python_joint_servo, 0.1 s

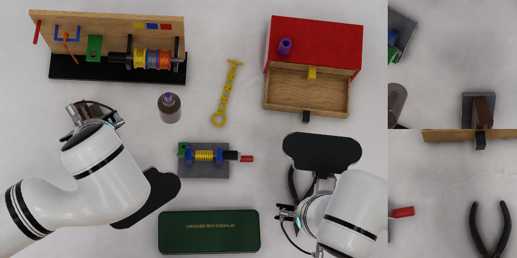R joints 38 103 -140 -93 36 81 72, 272 -136 13, 14 -1 -99, -8 -100 0, 14. L joints -38 -112 119 93 168 101 -89, 375 198 90, 37 24 -90, -55 84 0, 15. Camera 157 26 916, 26 2 -96, 7 -100 0
right.servo_j([0.655, 1.800, -2.436, -1.625, 0.630, 1.411, 1.253])
right.gripper.move(0.014)
left.servo_j([-0.670, -1.959, 2.085, 1.629, 2.930, 1.756, -1.561])
left.gripper.move(0.015)

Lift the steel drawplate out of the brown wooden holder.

right.gripper.move(0.000)
left.servo_j([-0.671, -1.960, 2.085, 1.625, 2.930, 1.756, -1.561])
left.gripper.move(0.014)
